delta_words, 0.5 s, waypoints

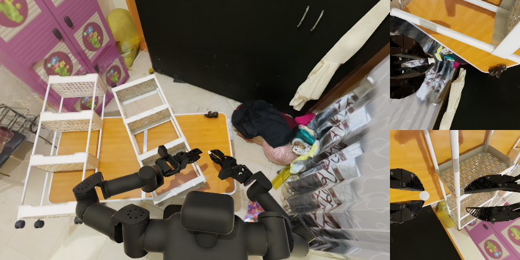R 117 1216 372, -65 40 65, 23 -71 67, 17. L 35 1152 346, 72 54 44, 27 -80 53, 28. Camera 1427, 1 92 39, 100 -1 0

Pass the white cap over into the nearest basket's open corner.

R left 9 up 12 away 3 tipaway 4 ccw 2 tipleft 1 close 6 L right 20 down 3 near 4 tipnear 3 ccw 3 tipright 1 close 1
